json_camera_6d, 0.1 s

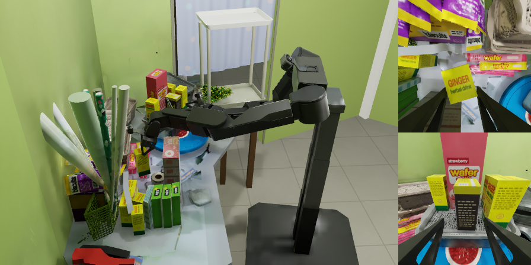R -76 -128 2078, -91 -16 38, 41 -52 75, 72. L -253 79 1821, -37 78 51, -10 -58 81, 51. Camera 1254, 0 -83 -56
{"right": {"position": [-0.076, -0.128, 2.078], "rotation": [-0.076, -0.839, -0.539, 0.408, -0.519, 0.751], "gripper": 0.072}, "left": {"position": [-0.253, 0.079, 1.821], "rotation": [-0.923, -0.248, -0.295, -0.104, -0.578, 0.810], "gripper": 0.051}}

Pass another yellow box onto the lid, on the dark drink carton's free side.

{"right": {"position": [-0.065, -0.128, 2.062], "rotation": [-0.067, -0.830, -0.554, 0.362, -0.537, 0.762], "gripper": 0.073}, "left": {"position": [-0.266, 0.040, 1.784], "rotation": [-0.901, -0.315, -0.298, -0.070, -0.572, 0.817], "gripper": 0.044}}
